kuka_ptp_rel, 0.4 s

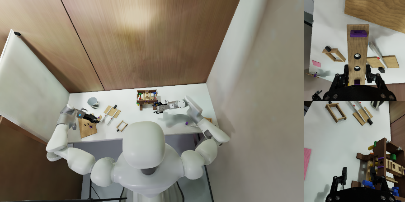R joints 56 51 -58 -93 19 -1 55, 483 -70 168, 22 80 -56, 84 14 52, 49. L joints -105 61 133 -59 121 -12 75, 451 411 105, 4 -54 -84, 86 45 -25, 34. Camera -136 -29 1298, 52 -2 -85, -7 -100 -3

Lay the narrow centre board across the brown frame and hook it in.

R: PTP_REL {A1 1.60, A2 -2.34, A3 -0.50, A4 -4.52, A5 -8.91, A6 -7.18, A7 -4.52}
R: GRIP(49.6)
L: PTP_REL {A1 6.27, A2 1.99, A3 -7.20, A4 -0.68, A5 -10.89, A6 -6.57, A7 1.50}
L: GRIP(0.0)
